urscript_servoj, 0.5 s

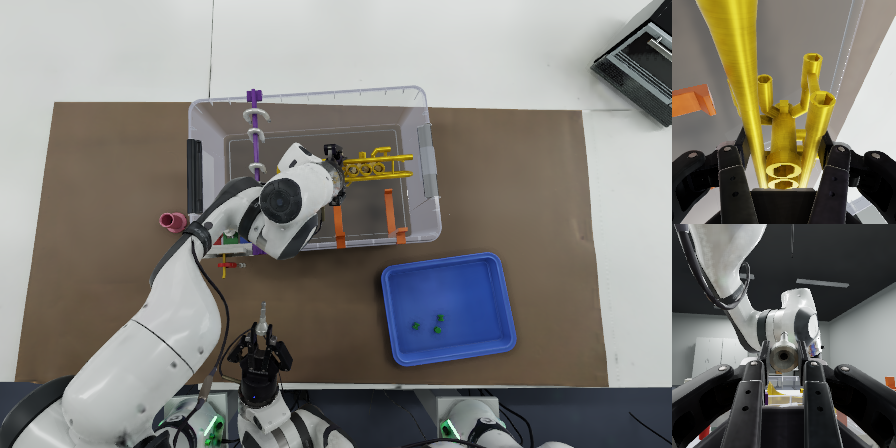R joints 60 41 26 -110 -121 50 137, 329 145 240, 84 -11 52, -14 -99 2, 27. L joints -24 33 -13 -91 7 155 -126, 698 -20 123, 41 -31 -86, 91 9 40, 57. Camera 460 4 891, 13 -1 -99, 1 -100 1
servoj([1.0415, 0.7190, 0.4460, -1.9140, -2.1180, 0.8779, 2.3873]) # right
rq_move(177) # right
servoj([-0.4229, 0.5678, -0.2278, -1.5872, 0.1136, 2.7036, -2.2040]) # left
rq_move(91) # left

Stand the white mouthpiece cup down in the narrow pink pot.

servoj([1.0415, 0.7185, 0.4460, -1.9155, -2.1180, 0.8779, 2.3873]) # right
rq_move(254) # right
servoj([-0.3581, 0.5819, -0.2952, -1.6404, 0.0518, 2.7914, -2.1214]) # left
rq_move(209) # left
